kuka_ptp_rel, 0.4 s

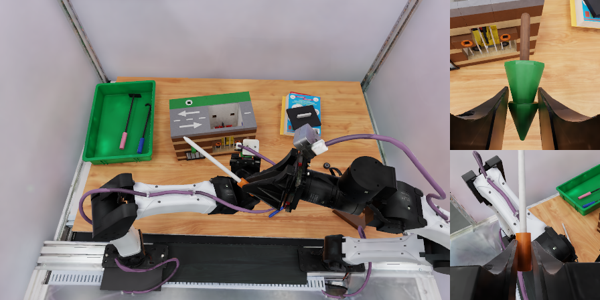R joints 79 50 76 -27 4 17, 61 -25 452, 27 96 -1, 92 -26 -29, 16. L joints -73 95 66 -14 -62 -41, 250 -35 180, 94 -8 -33, -7 -100 4, 29. Camera -164 19 960, 51 1 -86, 2 -100 0

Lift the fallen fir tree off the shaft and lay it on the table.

R: PTP_REL {A1 0.00, A2 0.06, A3 0.03, A4 0.06, A5 0.01, A6 0.00}
R: GRIP(0.0)
L: PTP_REL {A1 2.92, A2 7.90, A3 -2.05, A4 -17.48, A5 3.73, A6 -27.05}
L: GRIP(0.0)
